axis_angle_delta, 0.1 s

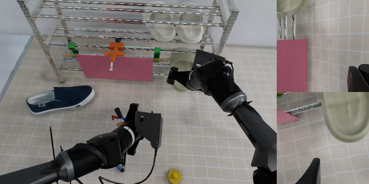R 467 -120 193, 53 5 -85, -16 -97 -16, 99. L 312 26 176, 67 -27 -69, -71 1 -70, 15. Camera 10 11 764, 58 5 -81, 8 -100 0

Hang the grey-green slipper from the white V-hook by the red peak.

right position: 2.9 0.1 -2.8; rotation: -0.80 -0.34 0.50 10.4; gripper: 10.0
left position: -0.2 -0.4 0.2; rotation: -0.76 0.57 0.32 1.7; gripper: 0.0
